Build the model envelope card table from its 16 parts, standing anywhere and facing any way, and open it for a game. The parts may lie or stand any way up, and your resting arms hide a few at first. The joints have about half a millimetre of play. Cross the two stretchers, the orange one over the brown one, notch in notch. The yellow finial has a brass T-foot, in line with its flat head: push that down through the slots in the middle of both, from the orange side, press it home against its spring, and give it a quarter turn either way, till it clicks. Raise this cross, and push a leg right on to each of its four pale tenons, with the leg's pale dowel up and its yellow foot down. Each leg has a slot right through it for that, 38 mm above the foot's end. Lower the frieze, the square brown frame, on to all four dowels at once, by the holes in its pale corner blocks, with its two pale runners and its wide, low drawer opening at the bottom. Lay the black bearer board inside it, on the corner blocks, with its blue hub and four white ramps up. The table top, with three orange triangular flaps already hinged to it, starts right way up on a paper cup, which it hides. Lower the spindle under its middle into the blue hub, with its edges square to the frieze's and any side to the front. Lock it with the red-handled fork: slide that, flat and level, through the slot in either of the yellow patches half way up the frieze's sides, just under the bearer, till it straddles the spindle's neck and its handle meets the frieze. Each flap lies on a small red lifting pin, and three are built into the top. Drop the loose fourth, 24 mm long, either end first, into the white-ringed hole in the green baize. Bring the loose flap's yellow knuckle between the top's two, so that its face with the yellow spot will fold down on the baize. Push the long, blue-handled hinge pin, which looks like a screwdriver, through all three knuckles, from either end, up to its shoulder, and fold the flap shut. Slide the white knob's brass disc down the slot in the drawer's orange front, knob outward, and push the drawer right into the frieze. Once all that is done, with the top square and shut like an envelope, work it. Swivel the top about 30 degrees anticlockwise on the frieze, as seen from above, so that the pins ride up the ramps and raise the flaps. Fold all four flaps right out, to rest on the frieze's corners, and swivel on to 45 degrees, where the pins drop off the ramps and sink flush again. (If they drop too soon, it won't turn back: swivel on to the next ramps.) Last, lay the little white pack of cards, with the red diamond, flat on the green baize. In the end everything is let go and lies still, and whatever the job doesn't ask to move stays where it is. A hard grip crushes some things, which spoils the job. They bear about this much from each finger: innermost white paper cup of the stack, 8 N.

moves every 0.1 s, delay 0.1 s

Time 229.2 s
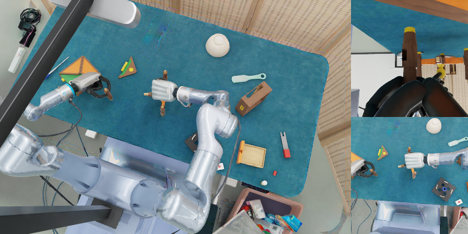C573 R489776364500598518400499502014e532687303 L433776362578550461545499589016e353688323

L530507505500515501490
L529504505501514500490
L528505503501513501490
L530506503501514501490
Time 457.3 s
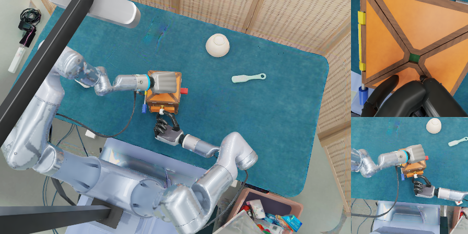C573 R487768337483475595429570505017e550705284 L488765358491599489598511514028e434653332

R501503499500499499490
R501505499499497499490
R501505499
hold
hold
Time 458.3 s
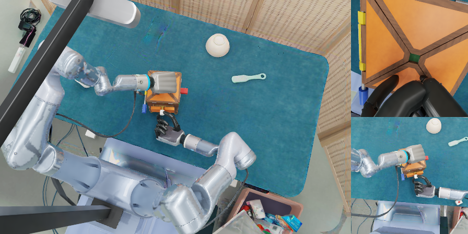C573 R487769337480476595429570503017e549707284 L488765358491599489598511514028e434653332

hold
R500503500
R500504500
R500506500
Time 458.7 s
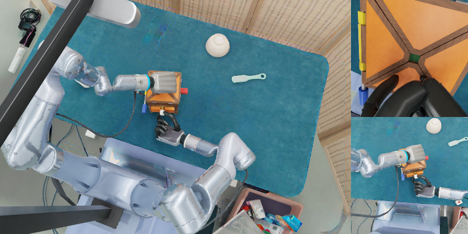C573 R487770337480476595429570503017e548708284 L488765358491599489598511514028e434653332

R500507500
R499507500
R499504500
hold
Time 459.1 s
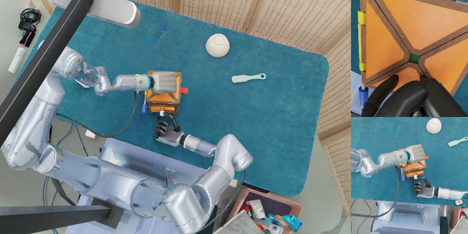C573 R487772337480476595429570503017e547710283 L488765358491599489598511514028e434653332

hold
hold
R500503500
R500506500
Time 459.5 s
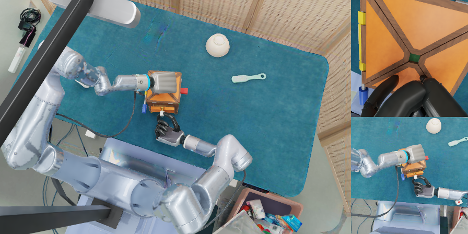C573 R487773337480476595429570503017e547711283 L488765358491599489598511514028e434653332

R500507500
R500506500
R500506500
R500503500
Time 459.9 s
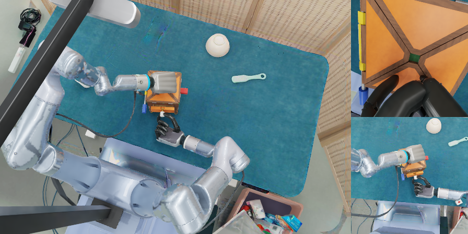C573 R487775337480476595429570503017e545713282 L488765358491599489598511514028e434653332

hold
hold
hold
R500500503
R500500506
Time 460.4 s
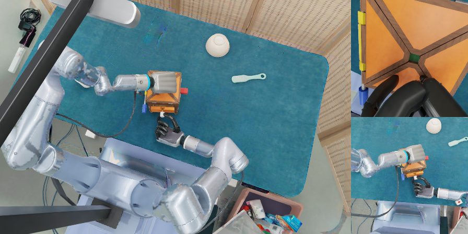C573 R487776337480476595429570503017e545714282 L488765358491599489598511514028e434653332

R500500507
R500499507
R500499507
R500499507
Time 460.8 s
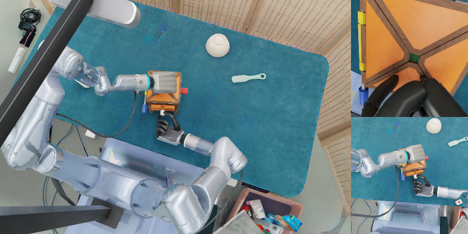C573 R487776339480476595429570503017e544714283 L488765358491599489598511514028e434653332

R500499506
R500499504
R500499503
R500499502
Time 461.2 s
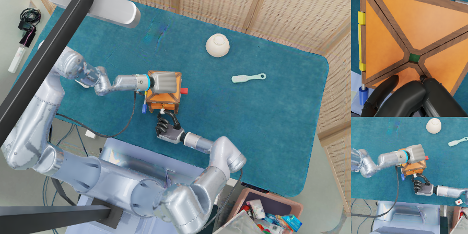C573 R487776340480476595429570503017e543715283 L488765358491599489598511514028e434653332

R500499502
R500499502
R500499502
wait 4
R500499501500500500522
R500499501500500500522
R500499500500500500516
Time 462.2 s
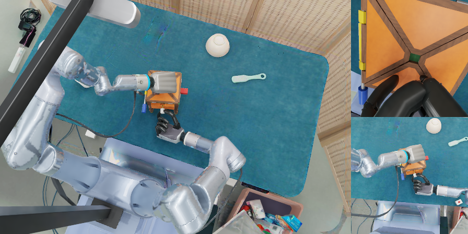C573 R487775341480475595429570503028e543715283 L488765358491599489598511514028e434653332

R500501498500499500505
R500501498
R500502498
R499502498
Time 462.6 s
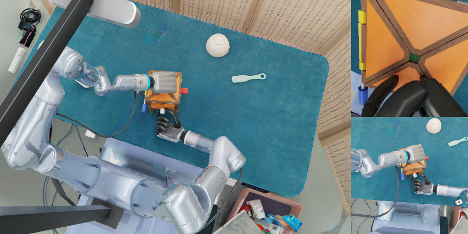C573 R488775341479475595429570503030e543715283 L488765358491599489598511514028e434653332

hold
hold
hold
hold
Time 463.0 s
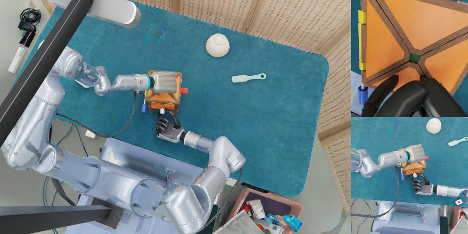C573 R487776341479475595429570503030e543714283 L488765358491599489598511514028e434652332

R496495491 L499489500
R491491483 L499477500
R485486480497502500500 L493469507498496496500
R481484480496505500500 L486467512495491491500
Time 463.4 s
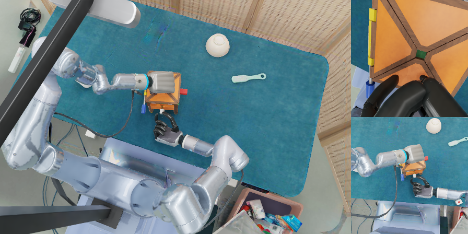C573 R484773335479475595429571503030e546711283 L485760357490599486598512516028e430648331

R484486485496504501500 L485476512496491492500
R483487491494506502500 L484480513497492493500
R480486495493508500500 L478481514496491493500
R475484494491508501500 L471480518496490492500
